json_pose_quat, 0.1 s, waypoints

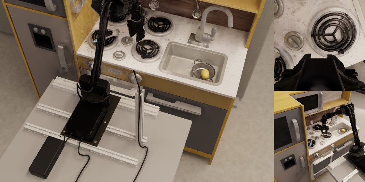R 372 -7 154, 1 0 -100, -45 -90 -1, 31. Camera -637 -380 1186, 57 21 -79, 34 -94 0
{"arm": {"position": [0.372, -0.007, 0.154], "rotation": [0.001, -0.973, 0.229, -0.007], "gripper": 0.031}}

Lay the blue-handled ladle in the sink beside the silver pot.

{"arm": {"position": [0.368, 0.028, 0.163], "rotation": [-0.001, -0.967, 0.256, -0.002], "gripper": 0.032}}
